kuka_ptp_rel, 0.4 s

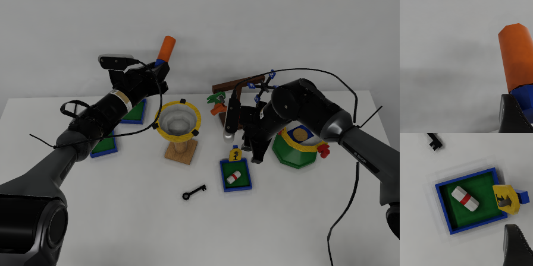R joints 29 110 -93 8 64 -52, 365 -60 153, 13 23 -96, 98 -20 9, 20. L joints -4 107 -70 54 -36 -65, 523 141 252, 81 -56 -15, -48 -79 37, 27. Camera 18 67 782, 52 -2 -86, -4 -100 0

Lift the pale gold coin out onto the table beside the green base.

R: PTP_REL {A1 -11.55, A2 -5.04, A3 2.57, A4 -2.00, A5 0.89, A6 17.78}
R: GRIP(20.4)
L: GRIP(0.0)
